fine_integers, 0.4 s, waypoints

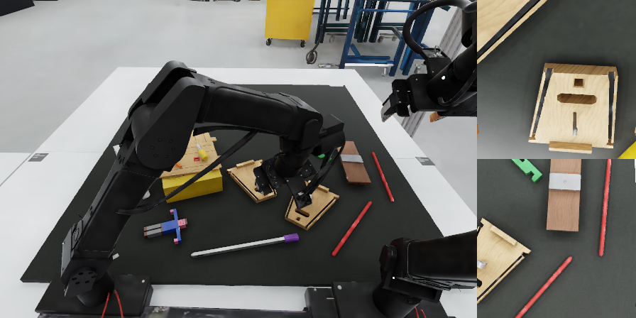R 240 -323 300, 53 1 -85, 2 -100 0, 90. L 262 -90 83, 35 9 -93, -44 89 -8, 90. Camera -208 -4 563, 76 3 -65, 4 -100 0
24049,-32347,29954,-30177,-259,-8666,9040,26235,-9011,8312,-6528,26964,66,9040

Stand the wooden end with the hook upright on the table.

24017,-32338,29934,-30177,-259,-8668,9040,26672,-7247,5664,-5971,26903,1204,9040
